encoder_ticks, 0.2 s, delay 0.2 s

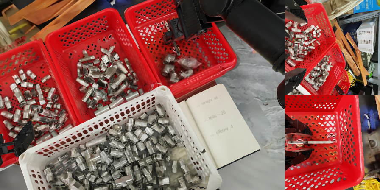R joints -74 -18 75 -45 -99 58 -30, 618 -149 31, 33 5 -94, 17 -99 1, 10. L joints 17 11 28 -153 -12 72 -56, 382 322 183, 79 -26 -56, -31 -95 0, 82. Camera 164 31 806, 33 -5 -94, -16 -99 0
1203,1845,2901,1541,918,2710,1702,10,2246,2168,2362,305,1909,2862,1406,82

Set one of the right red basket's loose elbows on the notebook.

1205,1840,2900,1538,920,2708,1711,24,2246,2168,2362,305,1909,2862,1406,82
